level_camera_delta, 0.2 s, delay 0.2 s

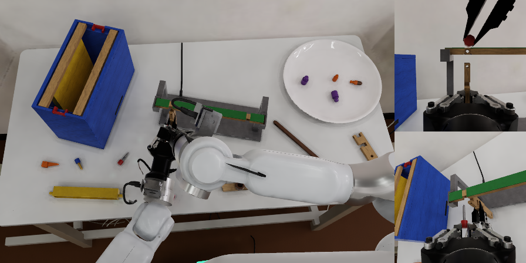R -78 855 386, -33 75 57, 85 50 -16, 12. L -67 947 461, 19 0 98, 98 0 -19, 10. Camera 1081, 0 91 40, 100 0 0

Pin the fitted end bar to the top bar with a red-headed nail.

R500500500500500500488 L500491499500499499490
